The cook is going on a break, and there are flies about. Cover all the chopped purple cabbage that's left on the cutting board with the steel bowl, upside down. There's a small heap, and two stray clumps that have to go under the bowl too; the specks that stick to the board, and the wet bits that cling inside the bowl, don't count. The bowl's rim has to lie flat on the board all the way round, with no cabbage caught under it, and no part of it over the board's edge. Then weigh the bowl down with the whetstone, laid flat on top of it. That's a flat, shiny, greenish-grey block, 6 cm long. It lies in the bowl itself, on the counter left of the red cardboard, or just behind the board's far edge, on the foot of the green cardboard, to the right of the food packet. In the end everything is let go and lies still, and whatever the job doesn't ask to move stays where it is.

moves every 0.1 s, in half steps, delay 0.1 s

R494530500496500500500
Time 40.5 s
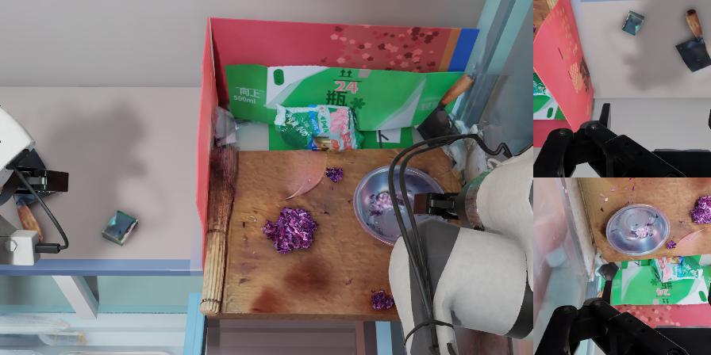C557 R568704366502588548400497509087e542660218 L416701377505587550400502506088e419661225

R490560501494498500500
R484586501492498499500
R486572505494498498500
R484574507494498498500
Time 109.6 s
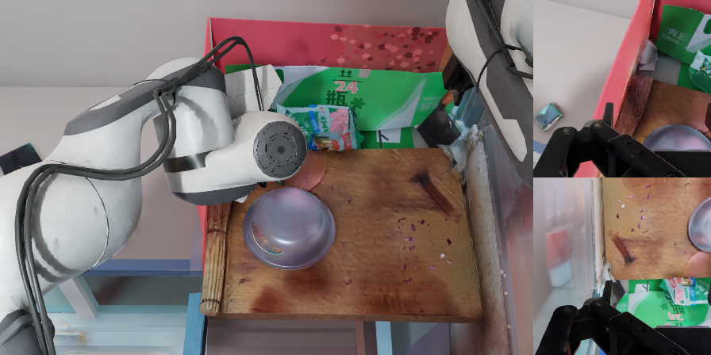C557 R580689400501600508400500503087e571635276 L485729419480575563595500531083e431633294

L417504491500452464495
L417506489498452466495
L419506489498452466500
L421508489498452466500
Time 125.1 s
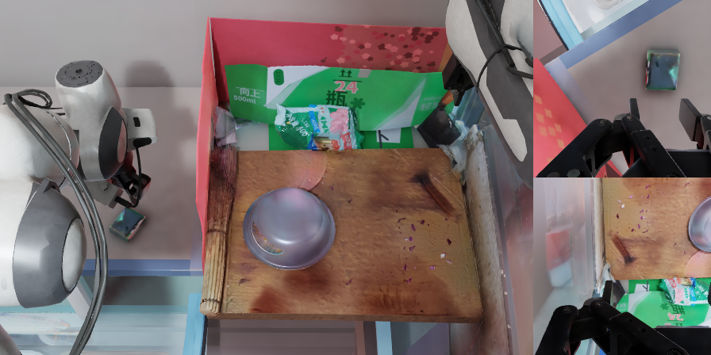C557 R580689400501600508400500503087e571635276 L432776416501600500414501551047e430640321

L477580523500502502522
L481564521500502502513
L481574523
L484582527
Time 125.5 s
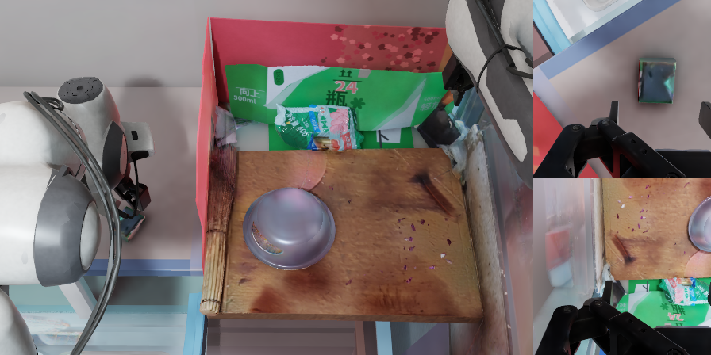C557 R580689400501600508400500503087e571635276 L428786417500600500414500552074e432644328

L490566527
L492572525
L495570522
L497570522
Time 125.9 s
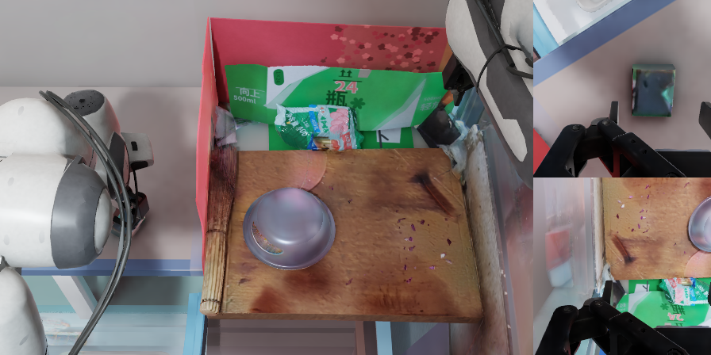C557 R580689400501600508400500503087e571635276 L426795418499600500415499552074e433648335

L499554520
L501548518
L501542518
L503538516
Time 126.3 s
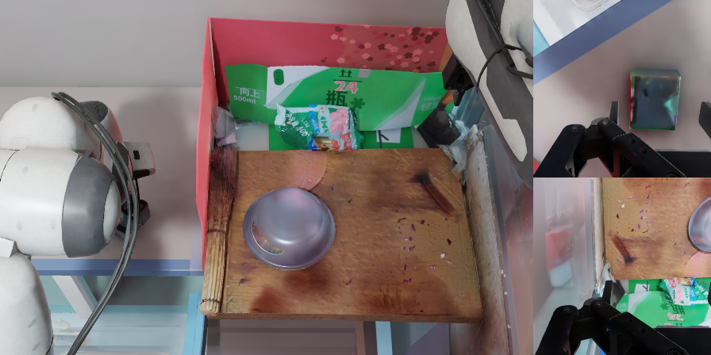C557 R580689400501600508400500503087e571635276 L426803418499600499415499552074e433653340

L503536516
L503534516
L503532516
L503530514
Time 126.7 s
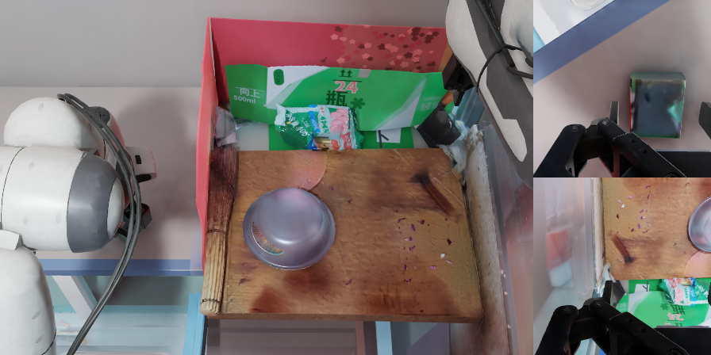C557 R580689400501600508400500503087e571635276 L426807419499600500415499552074e433655342

L503530514
L503526514
L503520514
L503514514
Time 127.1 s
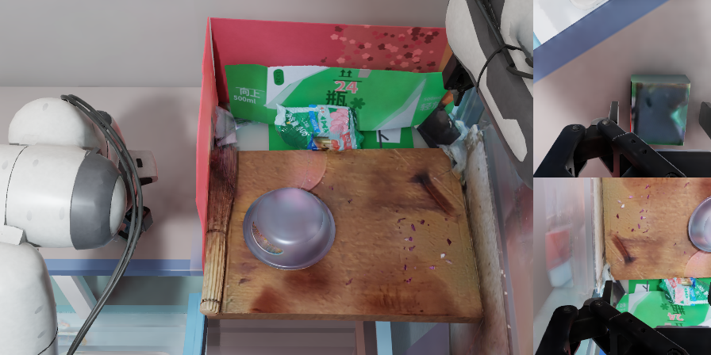C557 R580689400501600508400500503087e571635276 L426810419499600499415499552074e434657344

L503510514
L503510512
L501508510
L500508506
